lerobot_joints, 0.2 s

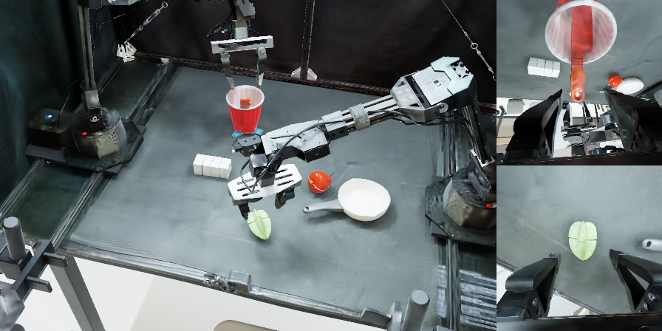R joints 23 27 -10 -11 70 82, -165 -8 76, 14 11 -98, 58 -81 -1, 67. L joints 37 9 3 -27 84 -73, 138 107 180, -41 -21 -89, 40 -92 3, 58. Camera -858 -157 931, 68 18 -71, 25 -97 0
{"right_j1.pos": 23.0, "right_j2.pos": 27.5, "right_j3.pos": -10.4, "right_j4.pos": -10.8, "right_j5.pos": 69.6, "right_j6.pos": 82.0, "right_grip.pos": 99, "left_j1.pos": 37.1, "left_j2.pos": 8.5, "left_j3.pos": 3.2, "left_j4.pos": -27.1, "left_j5.pos": 83.5, "left_j6.pos": -73.0, "left_grip.pos": 87}

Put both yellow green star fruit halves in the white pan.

{"right_j1.pos": 22.7, "right_j2.pos": 29.5, "right_j3.pos": -9.0, "right_j4.pos": -11.0, "right_j5.pos": 66.7, "right_j6.pos": 82.1, "right_grip.pos": 100, "left_j1.pos": 37.1, "left_j2.pos": 8.5, "left_j3.pos": 3.2, "left_j4.pos": -27.1, "left_j5.pos": 83.5, "left_j6.pos": -73.0, "left_grip.pos": 86}
